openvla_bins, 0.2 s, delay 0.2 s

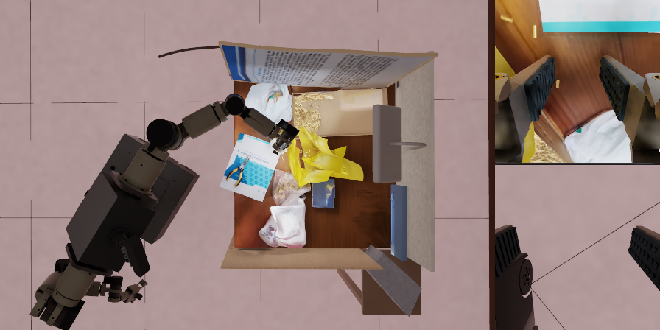R -597 709 2270, 21 15 97, -55 84 -1, 76. L 157 -117 1955, 9 -16 98, -94 -35 3, 37. Base. Head 47 62. Camera 1989, -3 0 -100

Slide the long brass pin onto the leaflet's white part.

128 128 128 128 128 128 255 130 141 127 130 129 164 122 128 128 128 128 128
